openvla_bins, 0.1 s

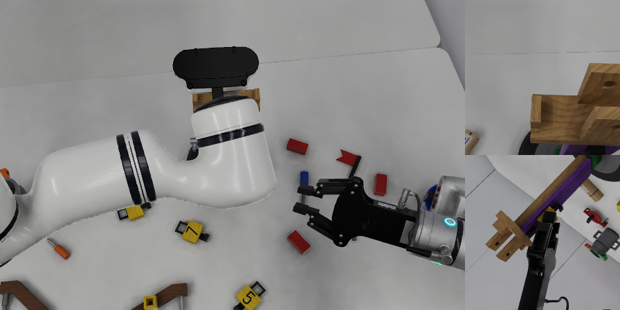R 98 60 588, -93 -25 28, -17 94 29, 20. L -7 -26 700, -2 -5 100, 100 -5 1, 35. Camera 799, 0 -46 -89

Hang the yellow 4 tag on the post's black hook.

121 133 138 120 133 126 110 128 127 127 128 128 128 199
